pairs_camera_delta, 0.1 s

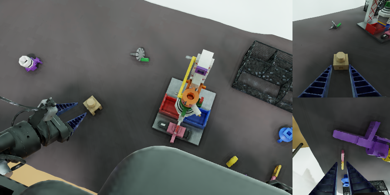R 364 248 802, 14 8 99, -89 -42 16, 22. L -200 36 864, 67 -43 60, 67 70 -24, 41. Camera 892, 0 -33 -95

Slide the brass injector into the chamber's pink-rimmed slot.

R: position x=+0 y=-2 z=+15 rotation rx=-2.6 ry=-0.7 rz=+3.3 grip=+1 | L: position x=+0 y=+0 z=+0 rotation rx=+0.0 ry=+0.0 rz=+0.1 grip=-1
